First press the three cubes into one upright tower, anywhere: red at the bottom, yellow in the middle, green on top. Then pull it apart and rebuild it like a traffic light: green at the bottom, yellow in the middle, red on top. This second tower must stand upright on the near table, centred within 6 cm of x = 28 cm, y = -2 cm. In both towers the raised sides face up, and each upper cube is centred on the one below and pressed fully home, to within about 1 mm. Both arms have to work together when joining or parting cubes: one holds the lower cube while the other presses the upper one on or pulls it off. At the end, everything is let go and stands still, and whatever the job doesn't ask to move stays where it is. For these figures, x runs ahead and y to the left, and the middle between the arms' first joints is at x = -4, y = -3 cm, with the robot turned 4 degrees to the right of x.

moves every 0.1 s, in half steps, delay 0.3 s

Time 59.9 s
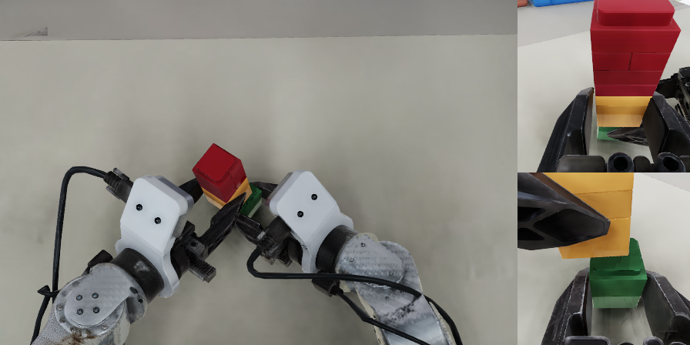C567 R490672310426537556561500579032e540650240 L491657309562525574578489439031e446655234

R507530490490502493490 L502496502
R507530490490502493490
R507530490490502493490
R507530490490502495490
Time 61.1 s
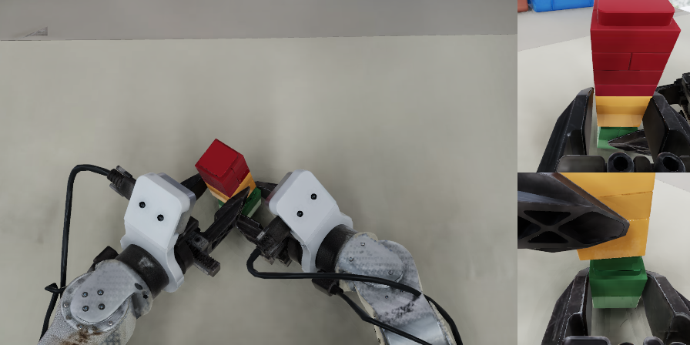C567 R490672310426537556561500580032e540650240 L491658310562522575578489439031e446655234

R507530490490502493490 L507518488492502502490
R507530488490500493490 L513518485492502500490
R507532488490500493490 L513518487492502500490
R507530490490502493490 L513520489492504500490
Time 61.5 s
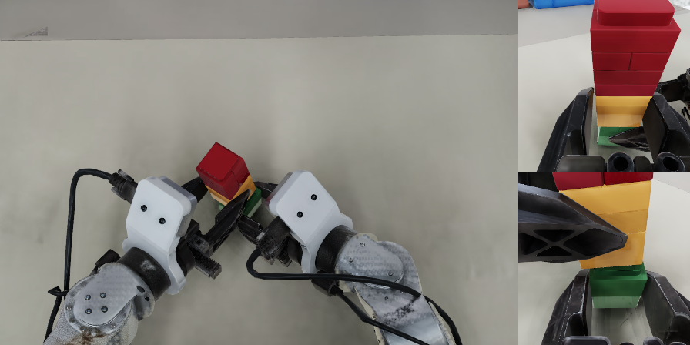C567 R490672310426537557561500579032e540650240 L491659310561522576579488440031e447655233

R507530490490502493490 L512520495492504502490
R507530490490502495490 L514522497490504505490
R507530490490500495490 L510528495489508513490
R507530490490500495490 L508532492487514521490
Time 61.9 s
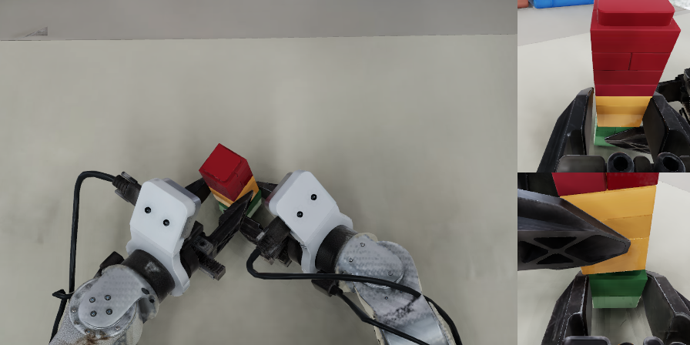C567 R490672310426537557561500579032e540650240 L492659310561522576579488440031e447655234

R505532488490500493490 L503536490485514523490
R505530488490500493490 L497540490485510523490
R505530488490500495490 L491544488485498517490
R503530486490500495490 L485546489485488515490
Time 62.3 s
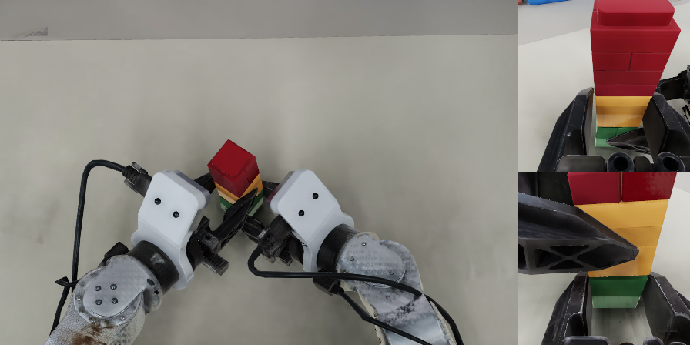C567 R491672310427537557561500579032e540650240 L494660311562528573577494436031e447654236

R505530486490500495490 L483546489483484511490
R505530486490500495490 L483554487481492511490
R505530486490500495490 L481560485479498511490
R503530486490500495490 L481566483477500511490
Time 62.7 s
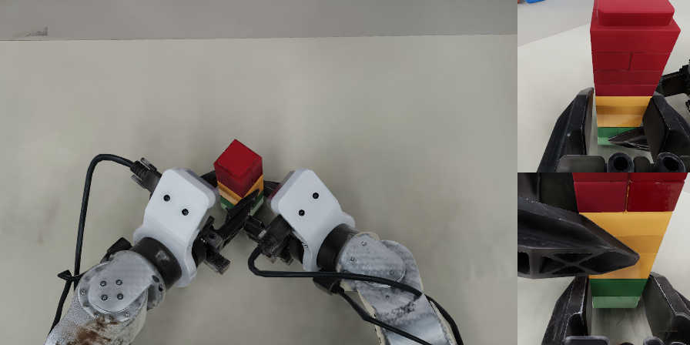C567 R491672310427537557561500579032e540650240 L494661311560531574578497437031e446654238

R503530486490500495490 L481568483475500512490
R505530486490500495490 L479576481471500514490
R505530486490500495490 L477582479469498514490
R503530486490500495490 L500500500500500500490
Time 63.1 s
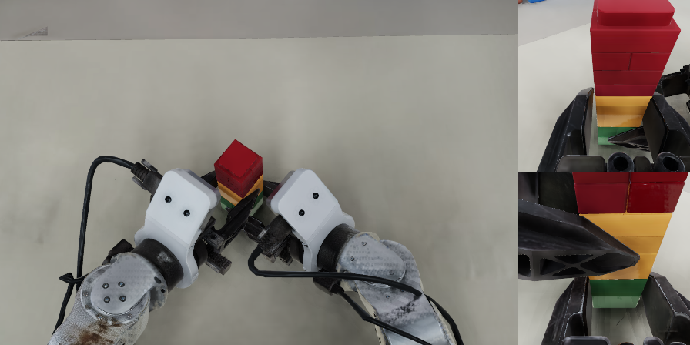C567 R491672310427537557561500579032e540650240 L494661311560531574578498437031e447654238

R503530486490500495490 L500500500
R503530486490500495490 L498508496
R503530486490500495490 L498514496494500502490
R503530486490498495490 L496516496494500502490
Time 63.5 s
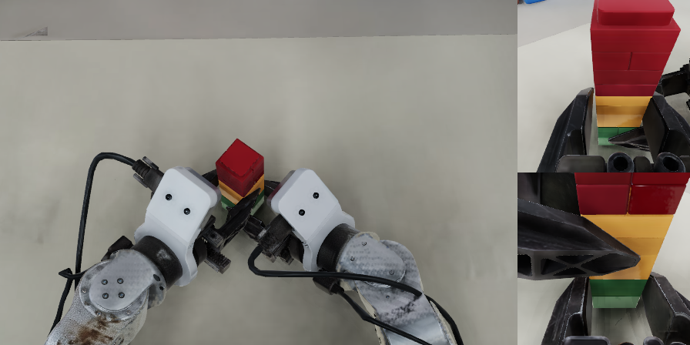C567 R491672311427537558562499579032e540650240 L494661311561531573577498436031e446654238

R503530484490498495490 L498518494492500502490
R502514492496500498490 L500506498496500502490
R502496500502500504490 L502496500498502500490
R502500500500500502521 L502498498498502500522
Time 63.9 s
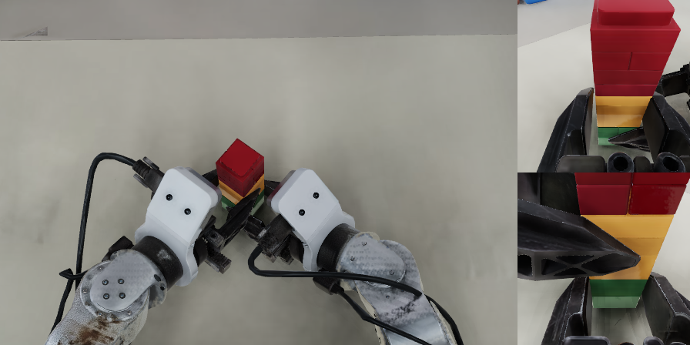C567 R491672311427537558562499579032e540650240 L494661311561531573577498436031e446654238

R500502498498500502521 L502498498498500500522
R500502498498500500515 L500498500500500500515
hold
hold
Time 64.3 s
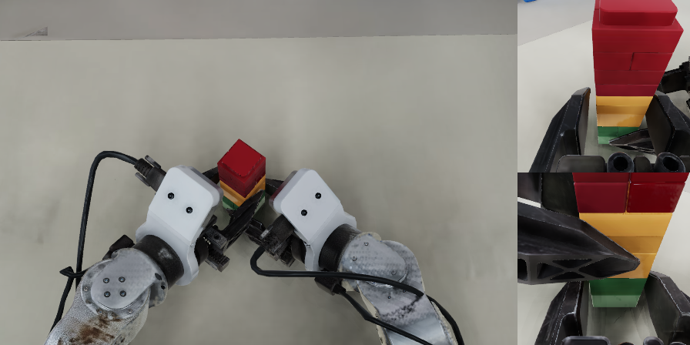C567 R492672310427537558562500579050e540650240 L494661311561532572577498436050e446654239

hold
hold
R523496483 L481496479
R542492469 L464492462
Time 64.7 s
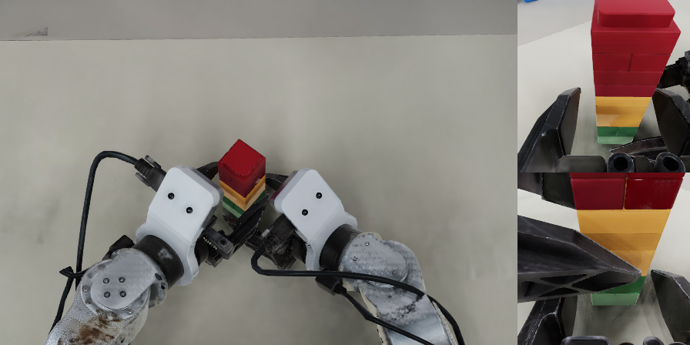C567 R492672310427537557562500578052e540650239 L494661311561532572577498436052e446654238

R544488471 L462488460
R535480482 L468482470
R531480488 L471482478
R531484490 L471486480
R526486492 L475490483
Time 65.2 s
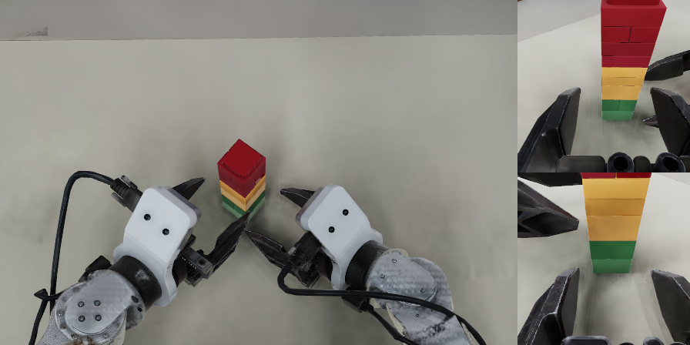C567 R498672306427538557562500579052e544650235 L489660306561532573577499436052e443654233

R522488495 L479492485
R518490495 L481494489
R518492495 L481496489
R518494495 L483496489
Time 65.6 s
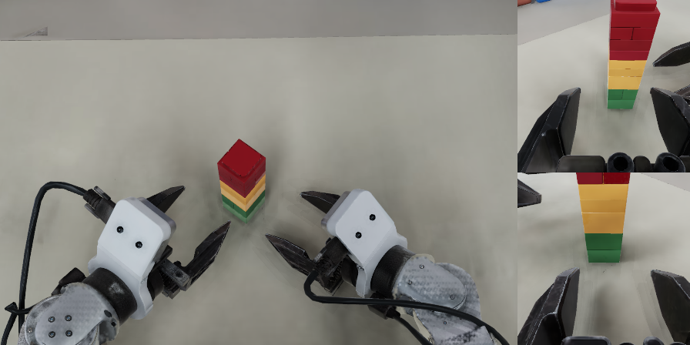C567 R503669304427537557562500579052e548649232 L484657303561531573577499436052e440653230

R518494495 L483498489
R516496497 L485498491
R510496497 L490502493
R506498500 L494502494
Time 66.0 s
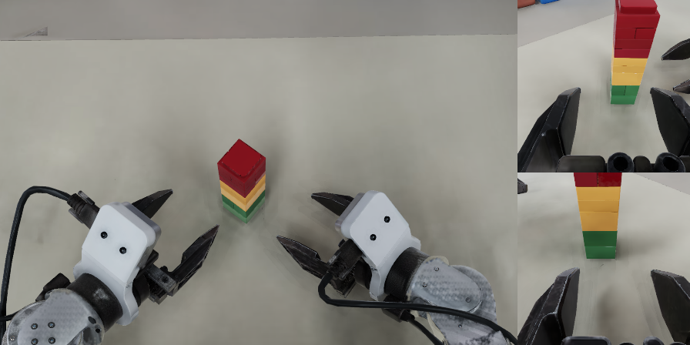C567 R506668303427537557561500579052e549648231 L482655301561531573577499436052e438652228

R504500500 L496504496
R504502500 L496504496
R504500500 L496506496
R504500500 L496506496
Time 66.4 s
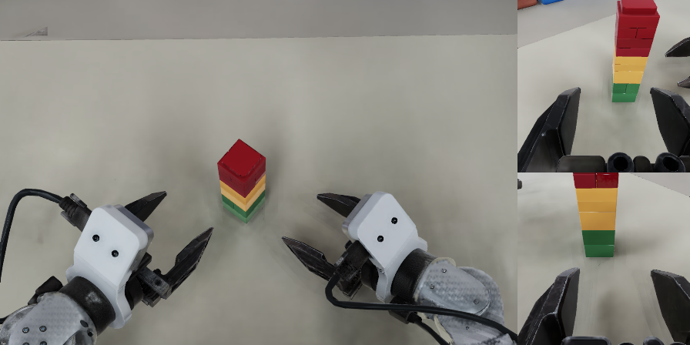C567 R507667303427537557561500579052e549648231 L481655301561531573577499436052e438652228

R504502500 L496504496
R504502500 L496504496
R504502500 L496504496
R504502500 L496506496
R504502500 L496506496
R504502502 L498504498
R504500502
R504500502 L498504498
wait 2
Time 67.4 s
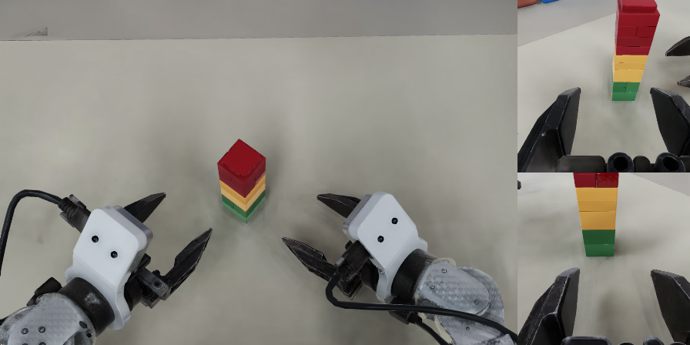C567 R507668303427537557562500579052e550648231 L481655301561531573577498436052e438652227

hold
hold
hold
hold
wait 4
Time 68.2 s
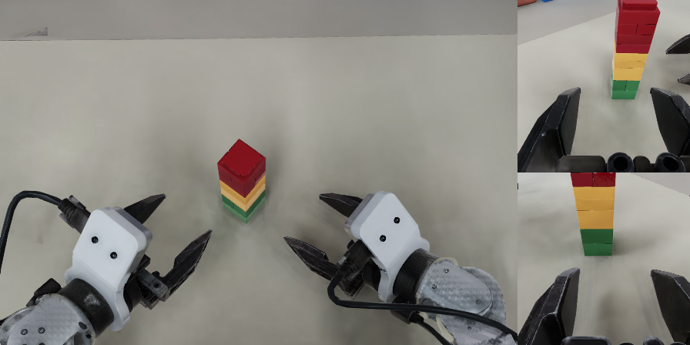C567 R507667303427537557562500579052e550648231 L481655301561532573577498436052e437652227

hold
hold
hold
hold
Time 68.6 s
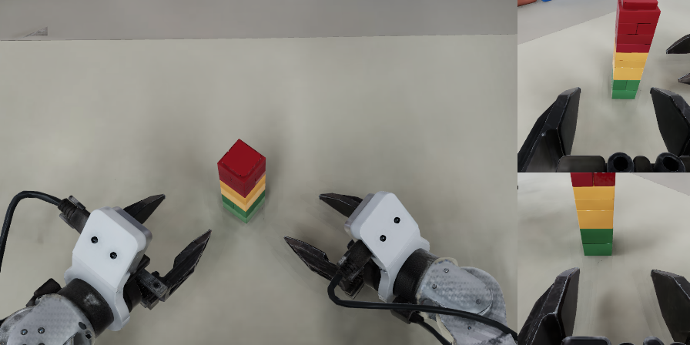C567 R507667303427537557562500579052e550648231 L481656301561532573577498436052e437652227

hold
hold
hold
hold
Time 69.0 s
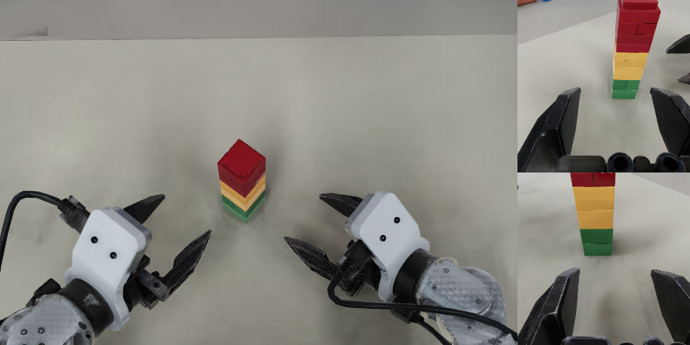C567 R507667303427537557562500579052e550648231 L481656301561532573577498436052e437652227

done
